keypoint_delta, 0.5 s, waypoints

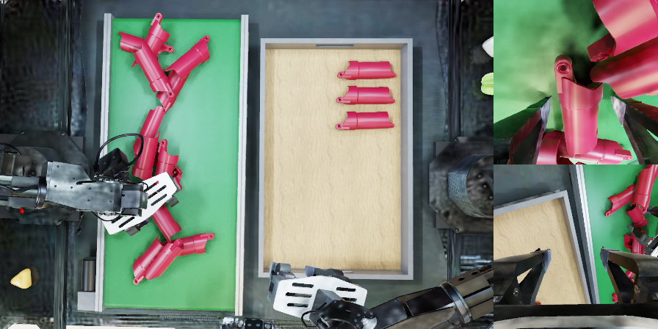R 58 680 -159, -37 92 13, -90 -39 20, 60. L -207 836 -73, 10 98 -15, 82 1 57, 57. Camera 885, -3 100 3, 100 3 0

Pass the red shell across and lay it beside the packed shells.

R485497505506501502497499502 L501499501493501495501499500
